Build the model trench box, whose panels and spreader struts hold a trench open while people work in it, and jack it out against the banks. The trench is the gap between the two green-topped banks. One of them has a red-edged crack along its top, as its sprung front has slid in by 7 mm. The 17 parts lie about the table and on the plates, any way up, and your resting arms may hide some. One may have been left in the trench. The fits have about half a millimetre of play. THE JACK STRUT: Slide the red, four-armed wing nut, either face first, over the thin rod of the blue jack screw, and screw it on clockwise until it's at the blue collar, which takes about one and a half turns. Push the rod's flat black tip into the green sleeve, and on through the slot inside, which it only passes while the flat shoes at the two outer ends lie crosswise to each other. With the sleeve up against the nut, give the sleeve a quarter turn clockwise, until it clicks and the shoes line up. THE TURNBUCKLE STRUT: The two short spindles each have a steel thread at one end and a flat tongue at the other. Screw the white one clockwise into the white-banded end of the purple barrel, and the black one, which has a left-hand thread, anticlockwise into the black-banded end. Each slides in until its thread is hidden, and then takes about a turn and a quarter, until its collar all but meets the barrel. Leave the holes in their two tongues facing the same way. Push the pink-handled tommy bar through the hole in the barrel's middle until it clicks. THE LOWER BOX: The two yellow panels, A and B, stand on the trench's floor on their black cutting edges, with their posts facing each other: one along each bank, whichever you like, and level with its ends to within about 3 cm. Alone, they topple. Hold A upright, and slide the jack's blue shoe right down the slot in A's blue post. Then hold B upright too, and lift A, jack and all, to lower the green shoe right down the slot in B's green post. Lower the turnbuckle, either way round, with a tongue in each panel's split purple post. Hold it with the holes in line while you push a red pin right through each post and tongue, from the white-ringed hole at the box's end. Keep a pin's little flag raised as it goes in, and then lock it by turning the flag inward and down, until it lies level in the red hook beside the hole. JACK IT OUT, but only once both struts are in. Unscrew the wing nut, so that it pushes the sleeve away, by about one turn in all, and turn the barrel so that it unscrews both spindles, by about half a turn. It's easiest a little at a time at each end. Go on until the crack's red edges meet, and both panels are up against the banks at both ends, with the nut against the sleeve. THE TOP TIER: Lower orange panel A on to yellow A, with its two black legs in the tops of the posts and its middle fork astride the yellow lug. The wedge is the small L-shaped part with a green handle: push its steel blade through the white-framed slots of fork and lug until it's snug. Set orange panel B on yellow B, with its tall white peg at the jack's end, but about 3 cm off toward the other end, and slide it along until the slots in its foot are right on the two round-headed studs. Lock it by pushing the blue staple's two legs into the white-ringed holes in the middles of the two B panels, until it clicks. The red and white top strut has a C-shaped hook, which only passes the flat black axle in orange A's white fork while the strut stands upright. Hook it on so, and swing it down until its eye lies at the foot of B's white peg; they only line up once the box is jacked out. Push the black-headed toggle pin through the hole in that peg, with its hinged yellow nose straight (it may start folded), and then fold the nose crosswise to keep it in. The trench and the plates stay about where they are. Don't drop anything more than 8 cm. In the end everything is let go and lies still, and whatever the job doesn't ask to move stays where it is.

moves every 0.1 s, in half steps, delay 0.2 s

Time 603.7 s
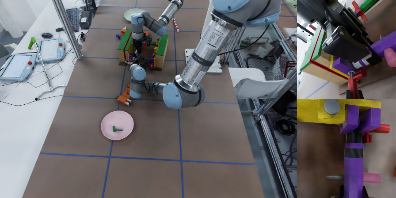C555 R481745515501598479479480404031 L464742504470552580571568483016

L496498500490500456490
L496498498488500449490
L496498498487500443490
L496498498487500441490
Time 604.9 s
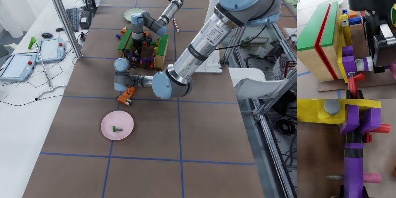C555 R481745515501598479479480404031 L464742504505568573596518477016

L496498496495498480490
L496498496498498490490
L496498496
L496498496
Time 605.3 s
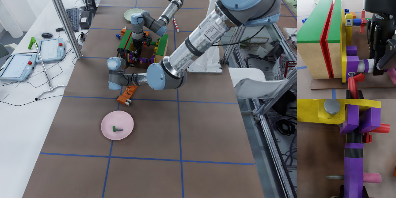C555 R481745515501598479479480404031 L464742504518569570597498477016

L496498496
L496498496
L494496496498500496490
L494496496498500494490
L494496498498500492490
L494494500498500492490
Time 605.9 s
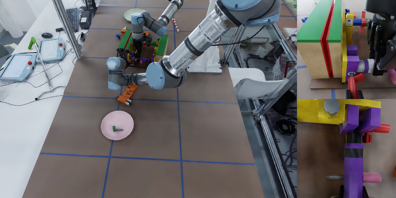C555 R481745515501598479479480404031 L464742504519568570597497477016

L494496502498500494490
L494496504
L496496506
L496496506
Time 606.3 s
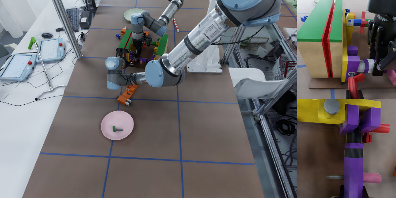C555 R481745515501598479479480404031 L464742504521569570597494477016

L500500500
hold
L500498498
L500498496
L500498496
hold
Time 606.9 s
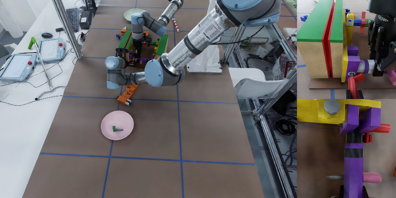C555 R481745515501598479479480404031 L464742504522569569597493477016

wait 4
L498496498498502498490
L496496498496504498490
L496496498496504498490
L496494500496504496490
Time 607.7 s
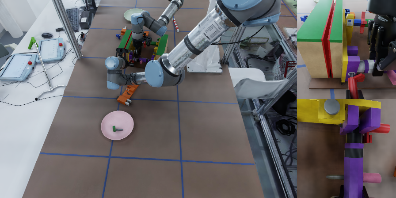C555 R481745515501598479479480404031 L464742504522569569597493477016

L496494502
L496496504
L496496502
L498496504
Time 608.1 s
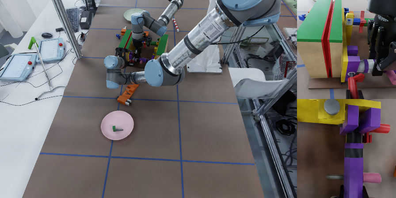C555 R481745515501598479479480404031 L464742504523570568597492475016

L498496506
L498496506
L498496508
L498496510
L498496510
L498496510
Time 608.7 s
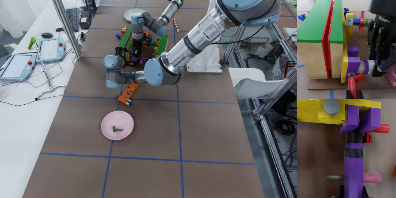C555 R481745515501598479479480404031 L464742505524570568596491475016

L498496510
L500496510
L500496510
L500496506
